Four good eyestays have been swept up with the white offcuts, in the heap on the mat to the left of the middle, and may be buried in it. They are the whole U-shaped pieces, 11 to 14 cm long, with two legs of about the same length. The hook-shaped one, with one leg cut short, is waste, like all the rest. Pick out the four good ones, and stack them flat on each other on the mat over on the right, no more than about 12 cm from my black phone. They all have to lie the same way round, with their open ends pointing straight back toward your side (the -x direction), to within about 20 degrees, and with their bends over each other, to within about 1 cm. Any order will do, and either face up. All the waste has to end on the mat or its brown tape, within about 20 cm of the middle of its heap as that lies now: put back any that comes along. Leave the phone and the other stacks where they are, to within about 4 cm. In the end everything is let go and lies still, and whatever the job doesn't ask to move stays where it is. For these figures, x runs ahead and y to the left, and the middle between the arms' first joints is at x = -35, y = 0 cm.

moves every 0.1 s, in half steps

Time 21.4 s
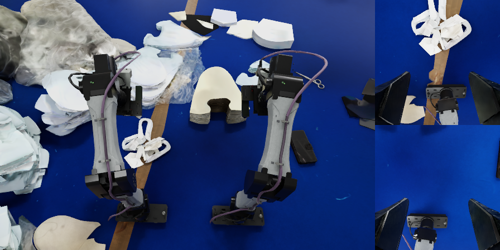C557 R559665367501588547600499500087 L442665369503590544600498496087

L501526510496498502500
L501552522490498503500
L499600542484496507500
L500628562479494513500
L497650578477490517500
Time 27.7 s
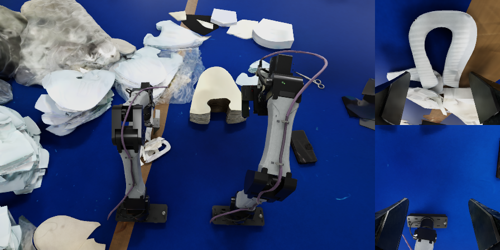C557 R559665368501588547600499500087 L443739394484598505599516503079

L500514506502500500460
L500514504500500500469
L498512502500500500480
L498510502500500500480
L498510502500500500480
L499484510
L499458516
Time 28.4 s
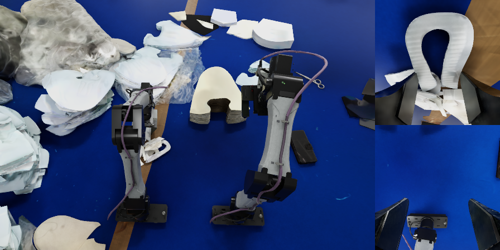C557 R559665368501588547600499500087 L443739395484598506599516502061

L507440520
L513422521
L528416506
L541422493
L531442482492498499490
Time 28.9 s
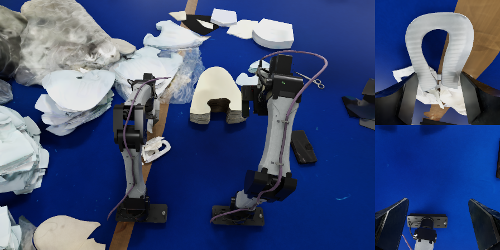C557 R559665368501588547600499500087 L447730401484598510599516500061

L518458477492496499490
L503470478492494499490
L499470484494494500490
L499470488496494500490
L499470490498494500490
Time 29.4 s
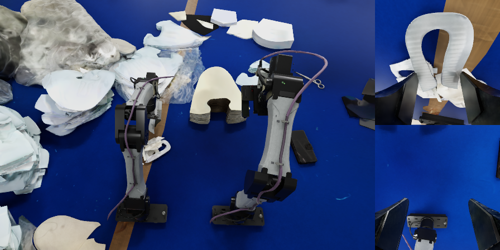C557 R559665368501588547600499500087 L449728400484598507599516500061

L499476492
L499482492
L498484494
L500488498
L500490500
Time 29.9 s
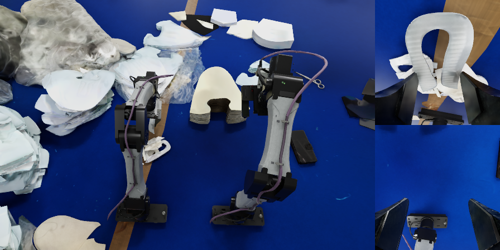C557 R559665368501588547600499500087 L449726398484599505599516501061

L500490502
L500492504
L500492504
L500492504
L500492504
L500492504
L500492504
L500496502
hold
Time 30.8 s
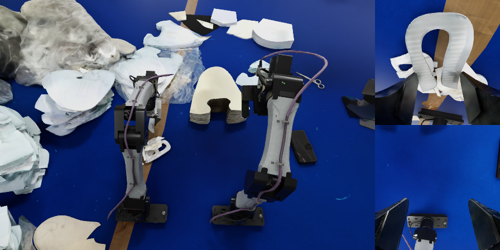C557 R559665368501588547600499500087 L449725398484599506599516501061

hold
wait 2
R518522497496500500500 L523504489
R536544496494500500500 L548506477498500498490
R569582492490500501500 L591508454498500496490
R591602492490500501500 L629510434496500494490
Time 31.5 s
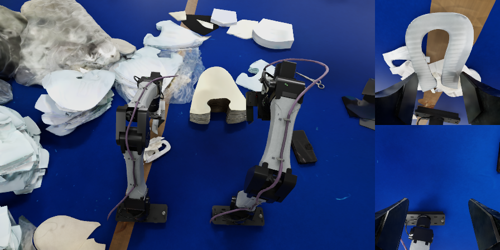C557 R567676365502592538600499496087 L456724394484599506599516500061

R601610495494496502500 L651512424495500492490
R600610503496492500500 L653512426495496490490
R602612509496488500500 L651514424495492488490
R603622513494488502500 L648516415491490485490
R608632511492488503500 L648514411489490485490
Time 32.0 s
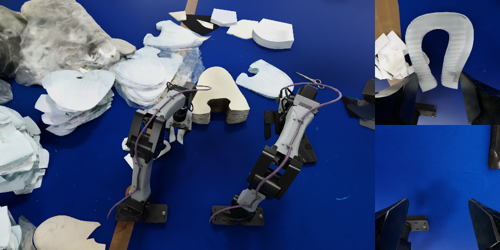C557 R588700361503596527600499493087 L487724382488599508599513495061

R608632509492490503500 L650512408487490487490
R590610510494490502500 L648516405487490487490
R571588511498490502500 L648520405485490489490
R539550511500490500500 L648532411485490489490
R518524507502492500500 L648548413482490493490
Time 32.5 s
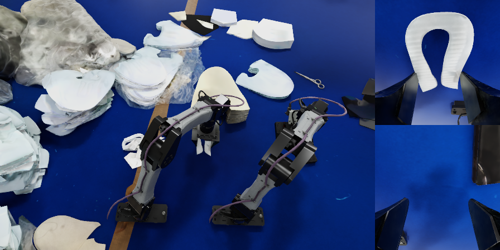C557 R604718361502597522600499495087 L517723367497600509600504493061

R504510504502494502500 L646568411478490497490
R498508500 L644576409478490499490
R494508498500498506500 L617574419480490499490
R494508496500498506500 L593570432482490501490
R492508495500498506500 L549570455482490503490
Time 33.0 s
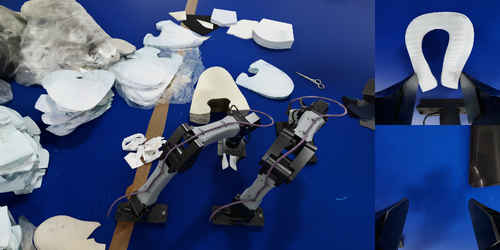C557 R605718362503597523600498496087 L543730353501600505600499493061

R492508495500498506500 L524574475484490503490
R492508497 L505564484486492505490
R494504500 L503556488488494503490
R494502498 L501554488488496505490
L499554488488496505490
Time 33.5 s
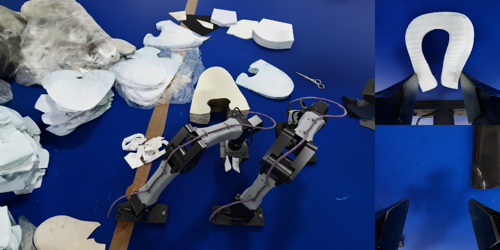C557 R604719362501597523600500497087 L545732352501600504600499495061

L499554488488496505490
L499554488488498505490
L497550488490498505490
L497534490492498503490
L498514496
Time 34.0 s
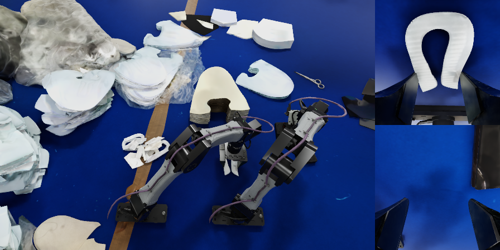C557 R604720362500597523600500497087 L544739351499600499600501496061

hold
hold
hold
hold
L500498502500500500514
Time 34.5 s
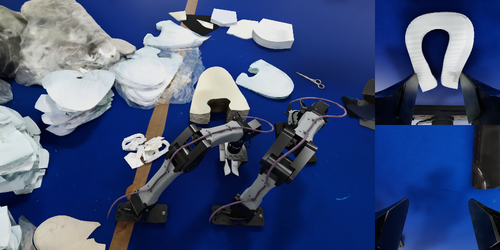C557 R604720362500597523600500497087 L545739351499600498600501497061

L500500502500500500513
L498500500500500500511
hold
R478504499496500500500 L496470500
R454508499494500500500 L492440501500504500500
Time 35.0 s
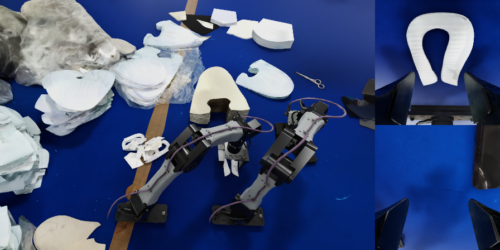C557 R603721361499598522600502497087 L545739351500600498600500497073

R414514498490502499500 L463422510500510500500
R386510503488502495500 L433410516498518500500
R371504506489504491500 L386422525498530500460
R373504504489508489500 L354432529496540498460
R378510502487512487500 L342448530496548498474
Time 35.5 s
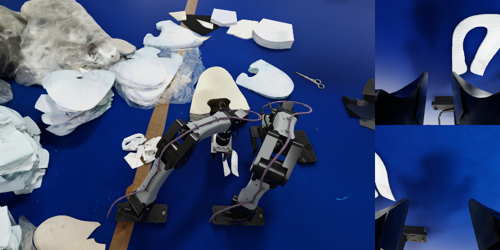C557 R577726360495599511600505503087 L528731357498600495599501489034

R380514500487514489500 L349460536498554494500
R378510500487514489500 L357470539501558490500
R376504500489516489500 L363472541503560488500
R398506501491516489500 L365470543505562486500
R418514497491518489500 L365470545505562484500
